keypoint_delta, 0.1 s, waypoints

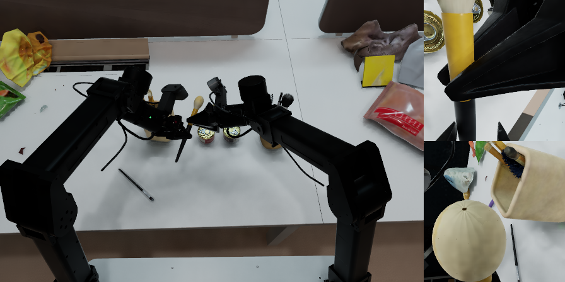R -55 693 410, -96 29 5, 29 93 24, 13. L -72 697 370, 69 72 -2, 63 -62 -47, 29. Camera 849, 0 89 45, 100 0 0

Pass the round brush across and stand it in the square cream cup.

R489477497505518508499494504 L461479509504497497492507507
